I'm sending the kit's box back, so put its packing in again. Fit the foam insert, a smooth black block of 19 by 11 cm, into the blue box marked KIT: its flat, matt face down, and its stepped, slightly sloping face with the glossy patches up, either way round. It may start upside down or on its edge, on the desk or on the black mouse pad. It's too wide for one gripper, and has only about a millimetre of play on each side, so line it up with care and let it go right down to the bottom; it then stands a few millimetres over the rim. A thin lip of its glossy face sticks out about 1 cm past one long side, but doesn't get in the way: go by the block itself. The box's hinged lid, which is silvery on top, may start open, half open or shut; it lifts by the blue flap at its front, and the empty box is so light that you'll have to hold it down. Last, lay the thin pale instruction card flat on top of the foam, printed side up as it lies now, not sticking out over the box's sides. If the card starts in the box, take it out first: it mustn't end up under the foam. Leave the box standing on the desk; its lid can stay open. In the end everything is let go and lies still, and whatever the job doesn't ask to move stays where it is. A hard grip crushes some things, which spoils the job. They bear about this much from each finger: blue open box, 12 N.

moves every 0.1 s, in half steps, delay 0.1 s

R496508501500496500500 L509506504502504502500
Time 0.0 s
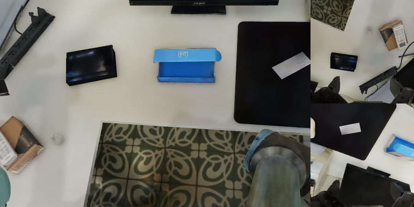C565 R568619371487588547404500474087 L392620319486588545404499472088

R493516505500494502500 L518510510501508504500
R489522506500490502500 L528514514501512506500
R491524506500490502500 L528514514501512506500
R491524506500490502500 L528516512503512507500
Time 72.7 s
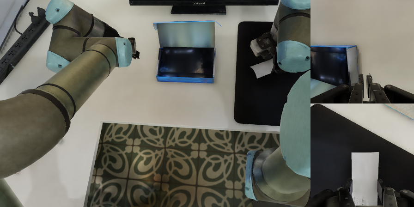C565 R562710373500600502469498595046 L453704391548588507413546517008

R469498492
R469498492502506500500
R469496492502506500500
R467498491502508500500
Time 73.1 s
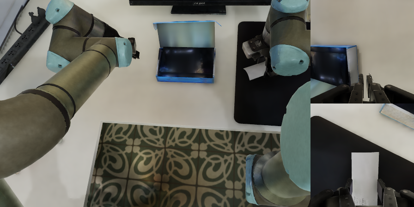C565 R557710372499600502472498596046 L453704391548588507413546517008

R467498493
R471498494500504500500
R471498494500504498500
R470498496500506498500
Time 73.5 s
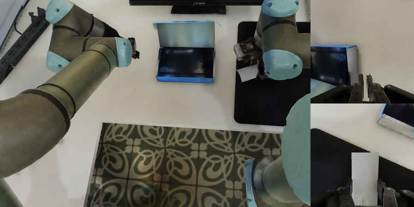C565 R551710370499600503475497597046 L453704391548588507413546517008

R468498498502506500500
R469498500502506500500
R467498500502506500500
R465498499500506500500
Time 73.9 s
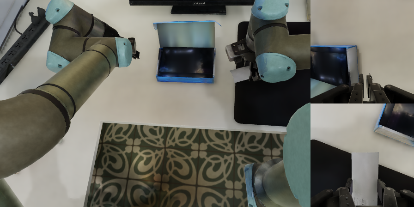C565 R545709369500600503479497598046 L453704391548588507413546517008

R467496500502506500500
R471498500
R473498501502506500500
R471498502
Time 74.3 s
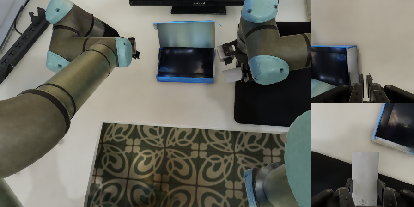C565 R539709369500600504482496598046 L453704391548588507413546517008

R469498504500508500500
R466498506
R467498504500506500500
R467498504502506500500
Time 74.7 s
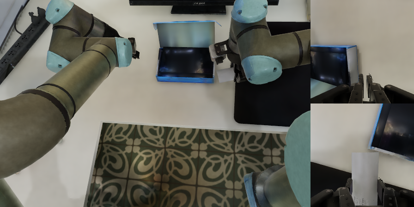C565 R534709369500600504486496599046 L453704391548588507413546517008

R467498504502508500500
R473498505
R472498507500504498500
R472500507500504498500
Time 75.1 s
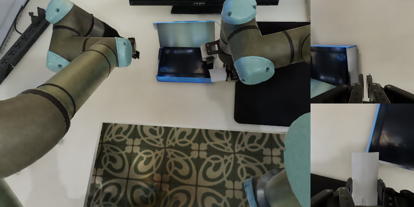C565 R528708369500600505490495599046 L453704391548588507413546517008

R467498510500506500500
R469498510502506500500
R467498510502506500500
R467500510502506500500
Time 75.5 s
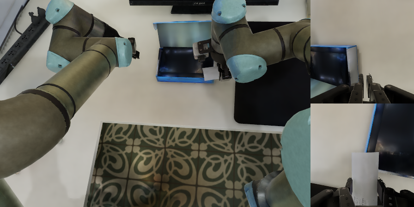C565 R523708371500600506493495600046 L453704391548588507413546517008

R467498510500506500500
R469498510500506500500
R470498508500506500500
R471500511502506500500
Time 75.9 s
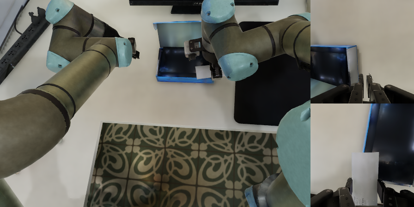C565 R517708372500600506497494600046 L453704391548588507413546517008

R469498512502506500500
R469498514502506500500
R469498512
R469500510500506500500
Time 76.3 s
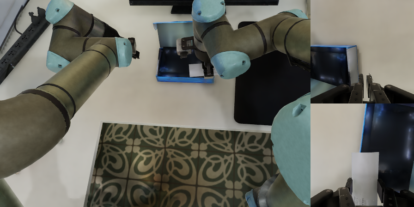C565 R511707374500600507501493600046 L453704391548588507413546517008

R469500512500506498500
R469498512500506498500
R469500512500506500500
R469500512502506500500
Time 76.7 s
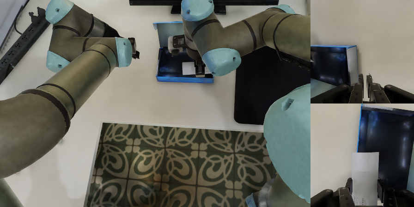C565 R506707376501600507504493600046 L453704391548588507413546517008

R467502514502508500500
R469500514502506500500
R471500515500506500500
R473502511500506500500
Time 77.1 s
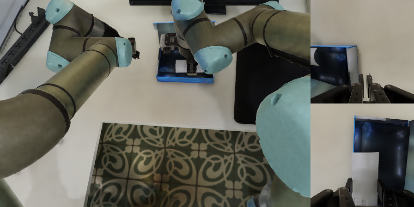C565 R500707378501600508509492599046 L453704391548588507413546517008

R473502511
R478502510502504500500
R485506513
R491510513
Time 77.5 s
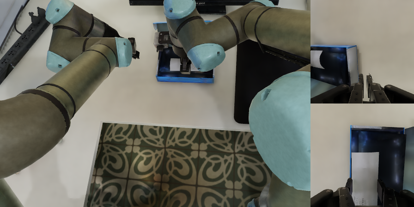C565 R496707380501600508511492599046 L453704391548588507413546517008

R497512514
R497510514
R499510514
R497510514
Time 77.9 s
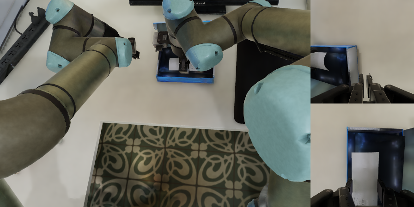C565 R495709381501600508512492599046 L453704391548588507413546517008

R500508512
R498508510
R500506510
R498506510
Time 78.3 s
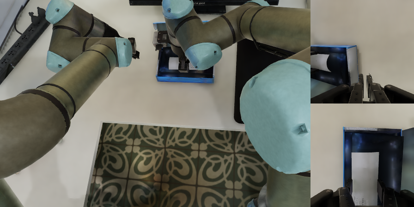C565 R495710383501600508512492599046 L453704391548588507413546517008

R498506510
R498506508
R499506506
R501504506
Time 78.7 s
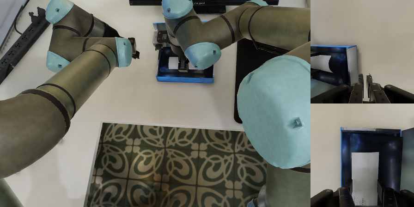C565 R495711384501600508512492599046 L453704391548588507413546517008

R501504506
R501506506
R499506504
R499506504
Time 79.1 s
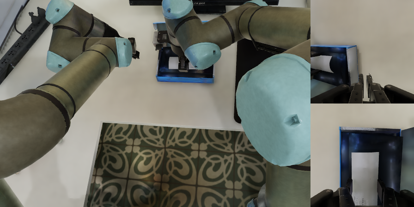C565 R495712384501600508512492599046 L453704391548588507413546517008

R500506502
R500508502
R500508502
R500508500
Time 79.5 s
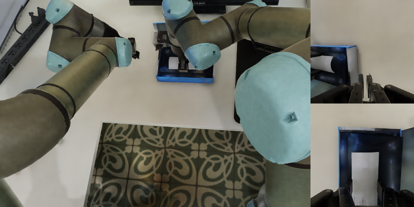C565 R495713385501600509512491599046 L453704391548588507413546517008

R500506500
R500504500498500500518
R500502500498500500518
R500502502500500500517
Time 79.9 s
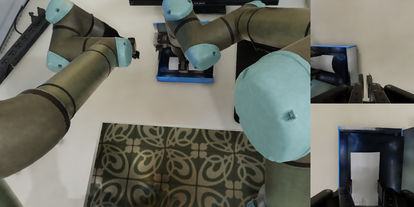C565 R495714385501600508512492599052 L453704391548588507413546517008

R502502502500502500505
hold
hold
hold
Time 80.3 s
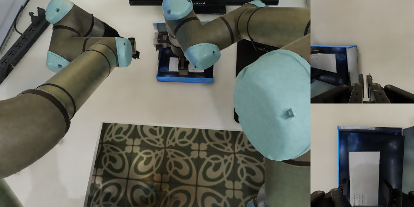C565 R495714385501600508512492599064 L453704391548588507413546517008

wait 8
R499490494
R498478487
R497470483
R498468481
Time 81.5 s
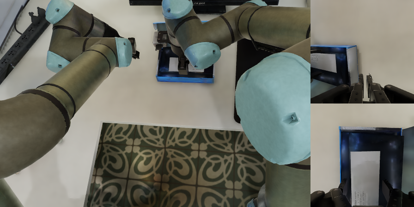C565 R495712384501600508513492599064 L453704391548588507413546517008

R498472481
R497478475
R498486471
R497490465
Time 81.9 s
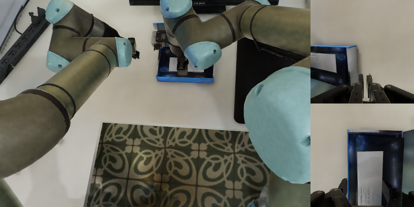C565 R494708380501600508513492599064 L453704391548588507413546517008

R498490467
R497490465
R498490467
R498492469
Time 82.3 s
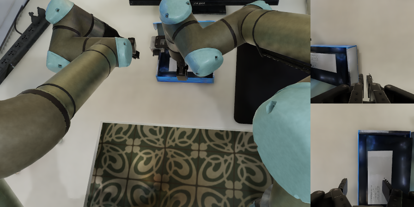C565 R494706374501600508513492599064 L453704391548588507413546517008

R499484475
R498478477
R498472479
R498472479
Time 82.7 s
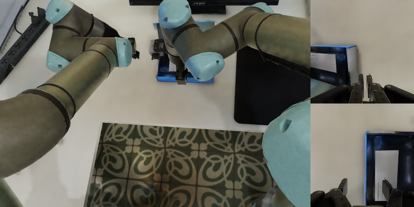C565 R493703370501600508513492599064 L453704391548588507413546517008

R499480485
R498478498
R500476508
R499468514
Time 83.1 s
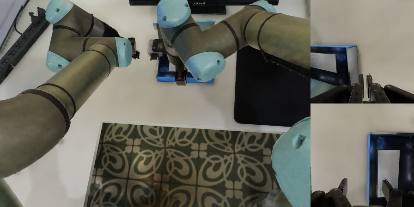C565 R493699368501600507513493599064 L453704391548588507413546517008

R501468516
R499468516
R501468516
R499474514
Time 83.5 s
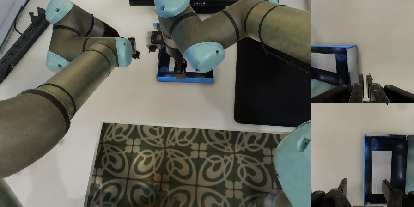C565 R493694371501600507513493599064 L453704391548588507413546517008

R500484508
R500494502
hold
hold
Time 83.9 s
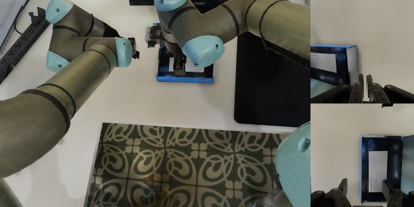C565 R493692372501600508513492599064 L453704391548588507413546517008

hold
hold
hold
hold
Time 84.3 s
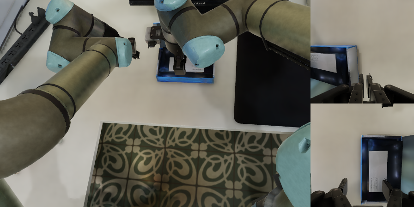C565 R493692372501600508513492599064 L453704391548588507413546517008

hold
hold
hold
hold
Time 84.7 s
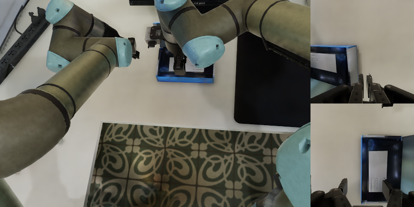C565 R493692372501600508513492599064 L453704391548588507413546517008

hold
hold
hold
hold
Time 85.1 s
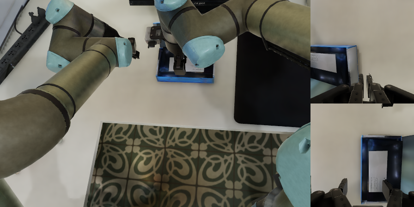C565 R493692372501600508513492599064 L453704391548588507413546517008

done
